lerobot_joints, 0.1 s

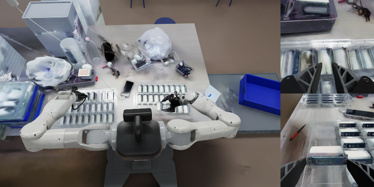R joints -48 -10 14 -100 39 -10 49, 309 -199 81, 5 77 -63, 100 -6 1, 72. L joints 78 11 -49 -103 -100 26 1, 400 442 134, 53 -11 -84, -6 -99 9, 18. Camera -164 -14 1232, 46 0 -89, -3 -100 -2
{"right_j1.pos": -47.9, "right_j2.pos": -9.8, "right_j3.pos": 14.2, "right_j4.pos": -100.4, "right_j5.pos": 39.2, "right_j6.pos": -10.4, "right_j7.pos": 48.5, "right_grip.pos": 91, "left_j1.pos": 78.0, "left_j2.pos": 11.5, "left_j3.pos": -49.0, "left_j4.pos": -103.2, "left_j5.pos": -100.4, "left_j6.pos": 26.0, "left_j7.pos": 0.6, "left_grip.pos": 23}

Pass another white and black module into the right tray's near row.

{"right_j1.pos": -48.5, "right_j2.pos": -9.8, "right_j3.pos": 13.7, "right_j4.pos": -95.1, "right_j5.pos": 38.7, "right_j6.pos": -14.6, "right_j7.pos": 51.8, "right_grip.pos": 40, "left_j1.pos": 79.2, "left_j2.pos": 6.1, "left_j3.pos": -51.3, "left_j4.pos": -91.1, "left_j5.pos": -95.6, "left_j6.pos": 29.1, "left_j7.pos": -5.0, "left_grip.pos": 25}
